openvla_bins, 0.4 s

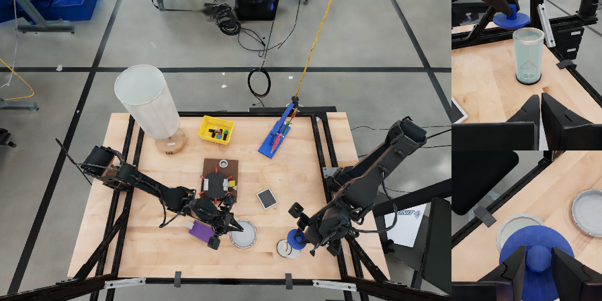R 244 293 713, -46 71 54, -69 -67 29, 19. L 50 271 738, 86 46 22, -35 85 -39, 0. Camera 932, -1 -41 -91

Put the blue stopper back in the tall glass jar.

122 142 125 129 126 124 16 128 128 128 128 128 128 0
